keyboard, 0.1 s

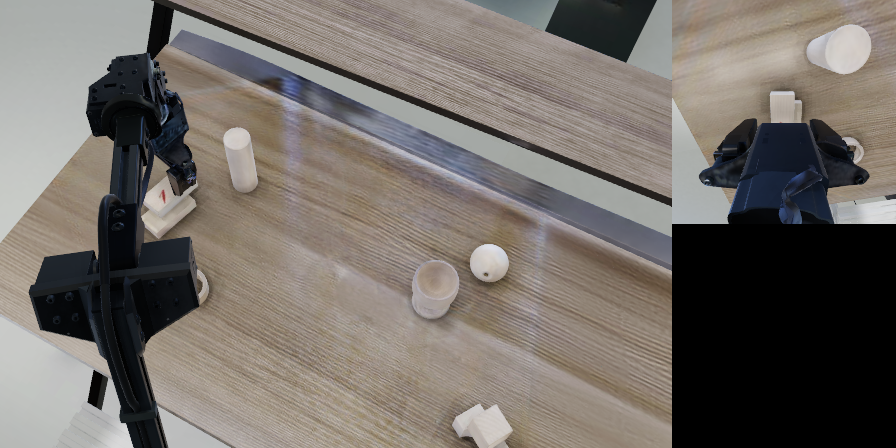R -189 735 471, 0 100 1, 74 1 -67, 55. Camera 810, 0 88 48, 100 0 0

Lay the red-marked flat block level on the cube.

> f2
